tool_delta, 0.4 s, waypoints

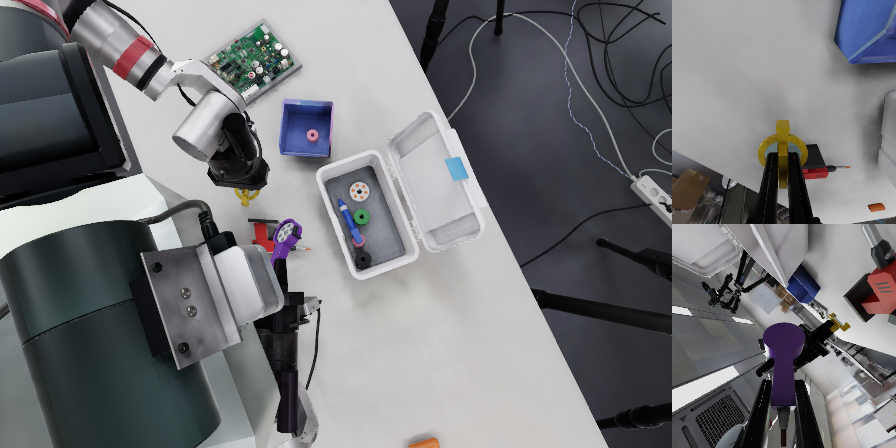R -116 733 36, -2 2 100, -75 66 -3, 20. L -198 837 215, 1 98 -19, 99 -3 -10, 8. Camera 918, 0 99 15, 100 0 0

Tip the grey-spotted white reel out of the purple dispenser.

R500500500500500500480 L545501513505519513492
